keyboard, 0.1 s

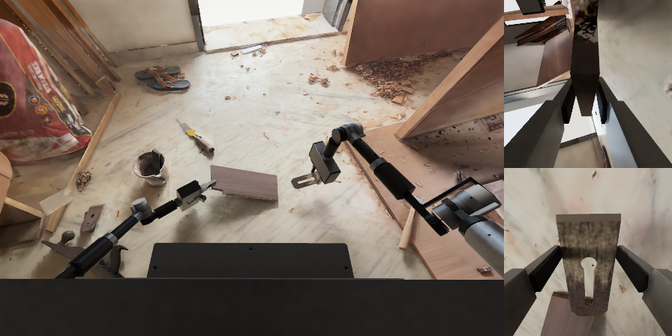R 296 867 468, 0 100 0, 29 0 -96, 56. L -167 866 434, 75 20 63, -26 97 0, 18. Base. Camera 954, 1 86 51, 100 -1 0

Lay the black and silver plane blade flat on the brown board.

R> x16 L> d1 f3 s2 i2 e2 j2 z39
